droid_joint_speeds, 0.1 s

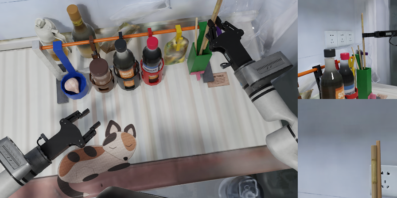R joints 36 77 -114 -95 -148 -7 -146, 557 -75 316, 79 62 -2, 62 -79 1, 13. L joints 49 -109 78 124 61 63 266, 269 194 208, 81 -57 -13, -58 -81 -4, 39. Camera 137 6 892, 31 7 -95, 21 -98 0

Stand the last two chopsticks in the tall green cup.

[-0.17, 0.31, 0.02, 0.04, -0.24, -0.02, -0.22, 0.91, 0.00, 0.00, 0.00, 0.00, 0.00, 0.00, 0.00, 0.37]
